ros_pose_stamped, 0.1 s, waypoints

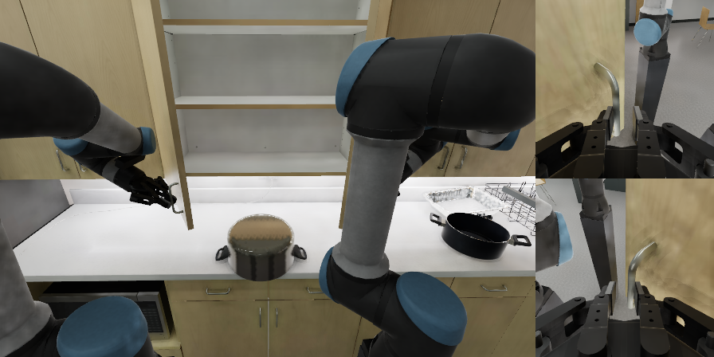R 337 -306 428, -21 78 -59, 96 26 0, 22. L 381 284 427, -28 -84 -47, -95 32 0, 22. Camera -300 39 800, 91 -8 -41, -8 -100 0
right_pose: {position: {x: 0.3366, y: -0.3060, z: 0.4276}, orientation: {x: -0.541, y: -0.709, z: -0.274, w: 0.360}}
right_gripper: {position: 0.0217}
left_pose: {position: {x: 0.3805, y: 0.2843, z: 0.4272}, orientation: {x: 0.501, y: -0.695, z: 0.300, w: 0.420}}
left_gripper: {position: 0.0222}

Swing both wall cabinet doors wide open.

right_pose: {position: {x: 0.3299, y: -0.3255, z: 0.4276}, orientation: {x: -0.535, y: -0.714, z: -0.271, w: 0.362}}
right_gripper: {position: 0.0219}
left_pose: {position: {x: 0.3772, y: 0.2926, z: 0.4272}, orientation: {x: 0.501, y: -0.695, z: 0.300, w: 0.419}}
left_gripper: {position: 0.0218}
